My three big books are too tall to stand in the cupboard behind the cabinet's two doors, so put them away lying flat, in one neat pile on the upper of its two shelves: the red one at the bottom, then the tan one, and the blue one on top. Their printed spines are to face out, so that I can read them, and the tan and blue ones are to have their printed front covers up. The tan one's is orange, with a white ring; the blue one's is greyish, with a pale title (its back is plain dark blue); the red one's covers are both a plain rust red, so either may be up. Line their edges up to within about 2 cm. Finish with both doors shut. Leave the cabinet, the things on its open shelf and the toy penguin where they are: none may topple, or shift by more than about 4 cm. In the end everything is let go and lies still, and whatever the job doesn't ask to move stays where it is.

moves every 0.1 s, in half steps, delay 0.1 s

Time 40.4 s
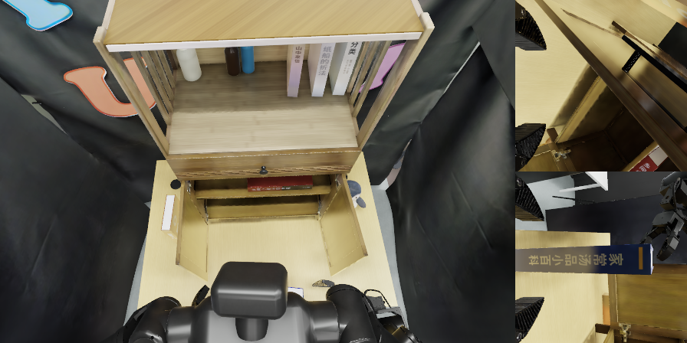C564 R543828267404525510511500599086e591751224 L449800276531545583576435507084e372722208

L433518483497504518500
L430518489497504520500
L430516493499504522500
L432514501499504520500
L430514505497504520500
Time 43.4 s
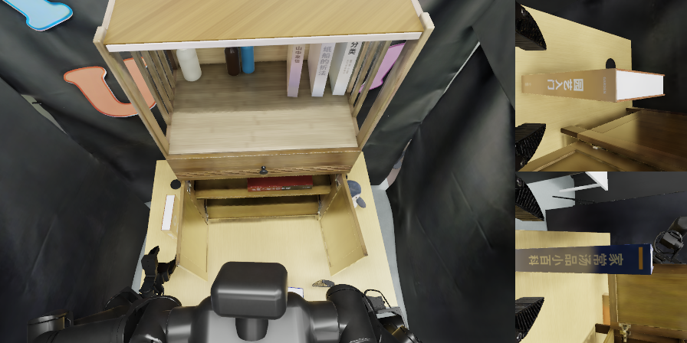C564 R543828267404525510511500599086e591751224 L397815315501557582600499499084e360711232

L497506512
L498502508
L498500504
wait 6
L499512516500498502500
L499522530
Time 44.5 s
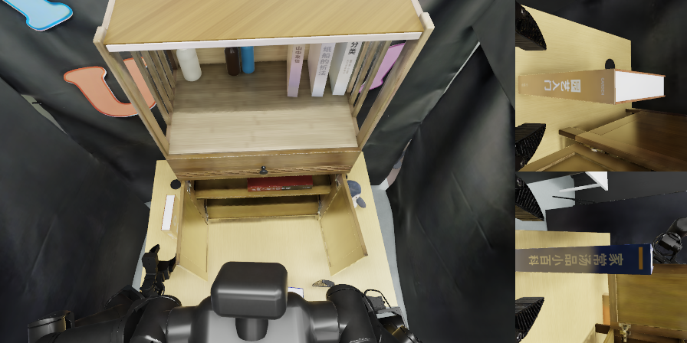C564 R543828267404525510511500599086e591751224 L397817317500558582600500500085e361714231

L500526546
L497528556
L497530558
L497530558502498502500
L498526546
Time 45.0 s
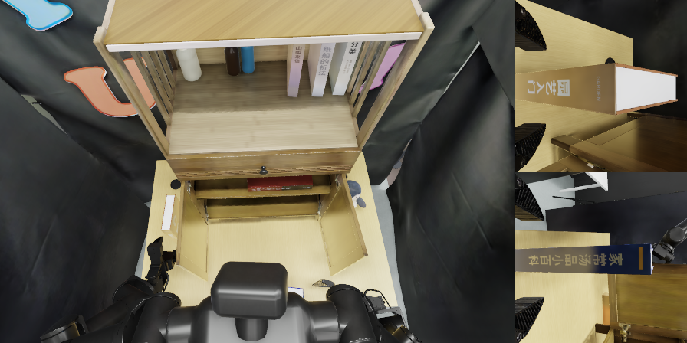C564 R543828267404525510511500599086e591751224 L396825328499558582600501501085e366726227

L500518534
L499508516500500500460
L502502504500502500460
L502500500500502500460
L500500500500500502460
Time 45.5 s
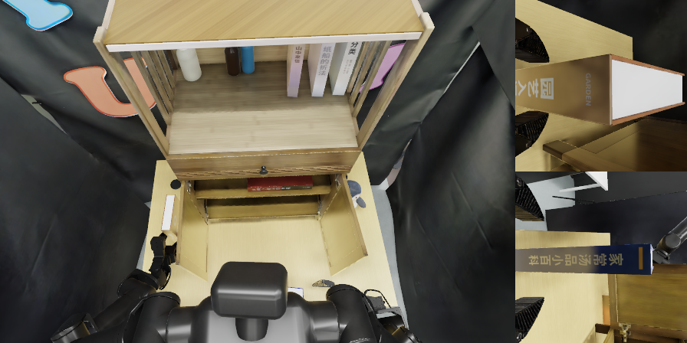C564 R543828267404525510511500599086e591751224 L396828334499557582600501501052e370732228

L500500500500500502460
L500500500500500500464
L500500500500500500464
L498500500500500500464
hold
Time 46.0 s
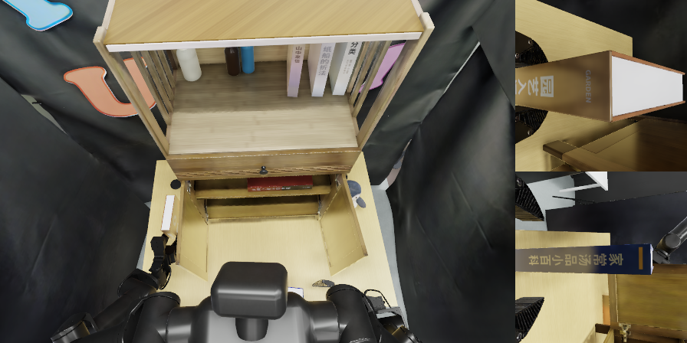C564 R543828267404525510511500599086e591751224 L396828334499557582600501501037e369731228

hold
L500484500
L500466500
L502448504
L504434508e476454505
L503452512e488474499
L503478510
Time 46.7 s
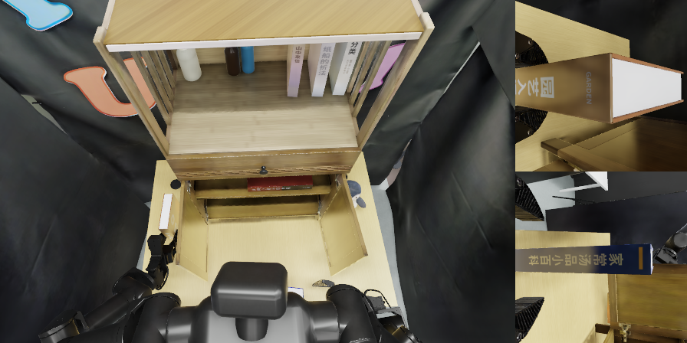C564 R543828267404525510511500599086e591751224 L396820333498559581600501501037e365724229

L502492506
L502490508
L502488508
L504488508
L504490508
L500494506
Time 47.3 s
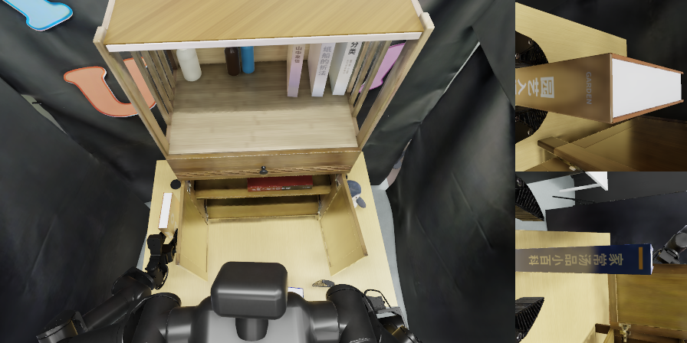C564 R543828267404525510511500599086e591751224 L396819333498558581600501501037e365723229

L500496504
hold
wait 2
L505500480
L510502460
L515506437500498500490
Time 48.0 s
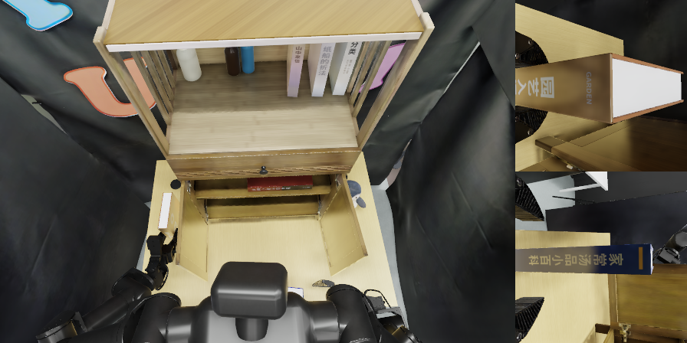C564 R543828267404525510511500599086e591751224 L397818332498557582600501501037e365723228

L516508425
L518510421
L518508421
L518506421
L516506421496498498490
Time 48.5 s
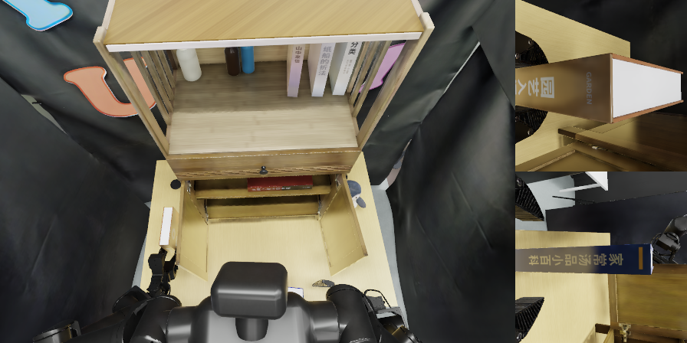C564 R543828267404525510511500599086e591751224 L400818315497556583600501503037e364719224

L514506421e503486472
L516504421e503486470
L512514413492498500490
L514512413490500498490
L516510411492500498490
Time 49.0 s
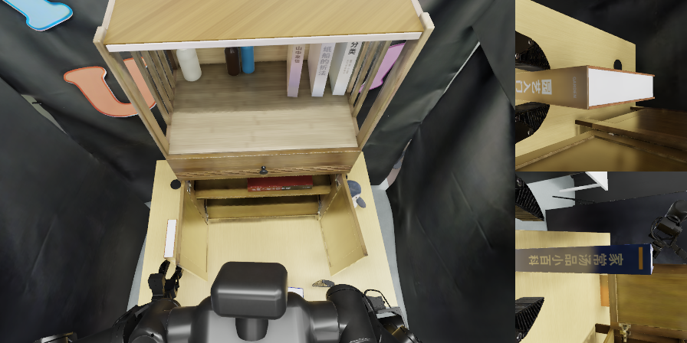C564 R543828267404525510511500599086e591751224 L404816298497555583600500504036e364715219

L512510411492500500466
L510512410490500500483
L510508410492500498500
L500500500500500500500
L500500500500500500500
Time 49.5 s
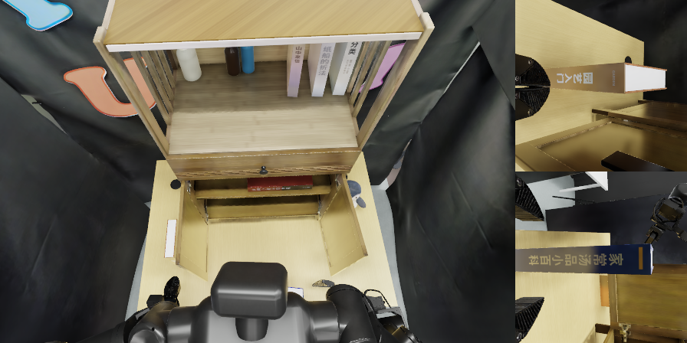C564 R543828267404525510511500599086e591751224 L407815283498557582600498504000e365713215

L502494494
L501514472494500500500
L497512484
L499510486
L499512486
